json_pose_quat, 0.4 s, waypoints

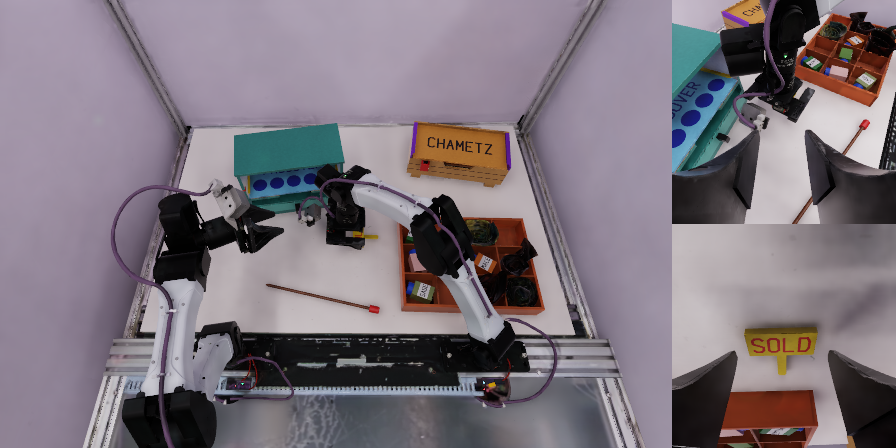R 331 -2 30, 2 8 -100, 100 -2 2, 88. L 235 185 262, 48 -87 -14, -87 -49 1, 43. Camera -159 29 954, 49 3 -87, 1 -100 -2
{"right": {"position": [0.331, -0.002, 0.030], "rotation": [0.022, -0.712, -0.701, -0.035], "gripper": 0.088}, "left": {"position": [0.235, 0.185, 0.262], "rotation": [0.335, 0.653, -0.381, 0.563], "gripper": 0.043}}

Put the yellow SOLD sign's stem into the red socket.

{"right": {"position": [0.332, -0.003, 0.013], "rotation": [0.020, -0.714, -0.699, -0.029]}, "left": {"rotation": [0.334, 0.653, -0.381, 0.563], "gripper": 0.044}}
